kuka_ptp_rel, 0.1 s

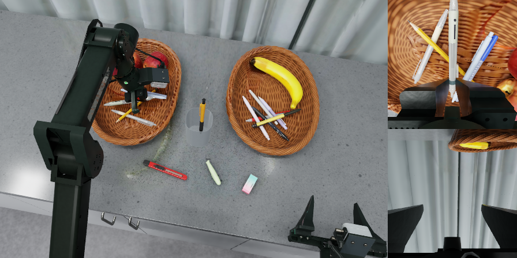R joints 0 3 1 -2 4 1, 245 -257 174, 100 -5 -6, 5 100 0, 84. L joints -1 149 143 -81 10 73, 510 209 50, 6 -20 -98, 96 26 0, 10. Camera 93 10 775, 42 5 -90, 14 -99 1

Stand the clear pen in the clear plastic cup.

L: PTP_REL {A1 0.53, A2 -1.52, A3 0.28, A4 -0.34, A5 1.81, A6 -1.24}
L: GRIP(0.0)
